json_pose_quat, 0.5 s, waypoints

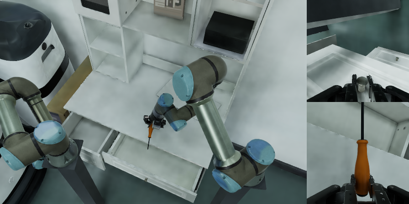R 300 39 78, 5 27 -96, 1 96 27, 24. L 164 526 -139, 24 -63 -74, 28 77 -57, 20. Camera -522 -57 1482, 58 6 -81, 10 -99 0
{"right": {"position": [0.300, 0.039, 0.078], "rotation": [0.024, 0.007, 0.990, 0.135], "gripper": 0.024}, "left": {"position": [0.164, 0.526, -0.139], "rotation": [0.160, 0.092, 0.927, -0.326], "gripper": 0.020}}

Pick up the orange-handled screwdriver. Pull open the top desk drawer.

{"right": {"position": [0.285, 0.037, 0.096], "rotation": [0.049, 0.090, 0.947, 0.304], "gripper": 0.000}, "left": {"position": [0.153, 0.529, -0.140], "rotation": [0.157, 0.091, 0.928, -0.325], "gripper": 0.005}}
